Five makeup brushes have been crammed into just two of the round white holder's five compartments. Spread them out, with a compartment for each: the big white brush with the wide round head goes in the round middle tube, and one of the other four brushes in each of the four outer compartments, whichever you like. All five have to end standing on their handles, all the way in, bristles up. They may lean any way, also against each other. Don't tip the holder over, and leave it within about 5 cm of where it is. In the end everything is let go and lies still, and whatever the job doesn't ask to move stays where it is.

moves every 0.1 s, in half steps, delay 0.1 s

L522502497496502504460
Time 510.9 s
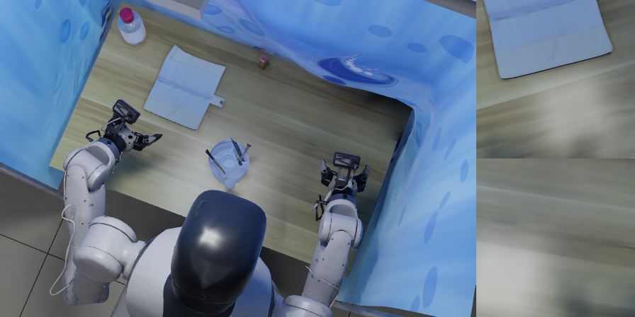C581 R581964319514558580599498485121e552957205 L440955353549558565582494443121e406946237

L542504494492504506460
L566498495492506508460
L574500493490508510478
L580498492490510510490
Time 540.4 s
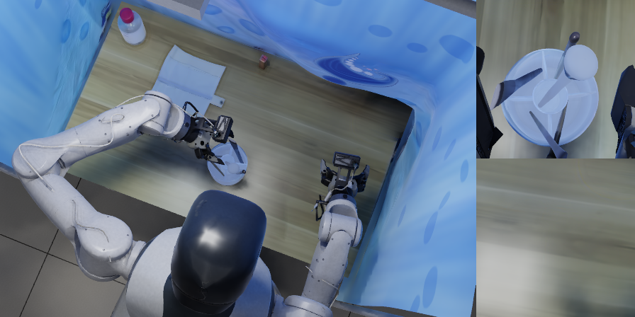C581 R581964319514558580599498485121e552957205 L499948330572564474477487403068e384901309

hold
hold
hold
hold
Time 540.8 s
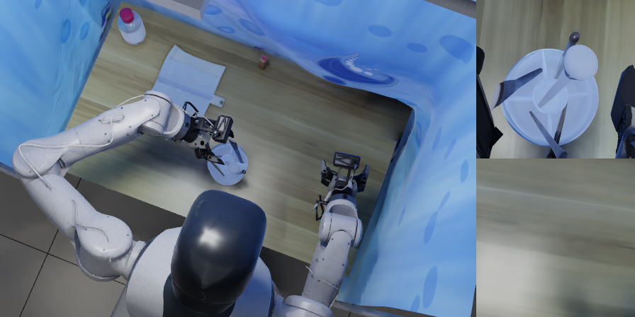C581 R581964319514558580599498485121e552957205 L499948330572564474477487403068e384901309

done
